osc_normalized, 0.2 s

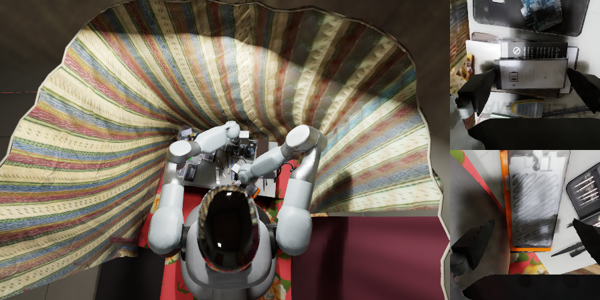R 258 -123 60, -5 -6 -100, 79 -62 0, 92. L 518 -92 30, -2 -19 -98, -99 11 0, 86. Camera 65 4 1335, 32 0 -95, -2 -100 -1

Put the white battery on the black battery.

[0.000, 0.000, 0.000, 0.000, 0.000, 0.000, -1.00, -0.002, -0.009, -0.026, -0.001, 0.003, 0.005, -0.61]
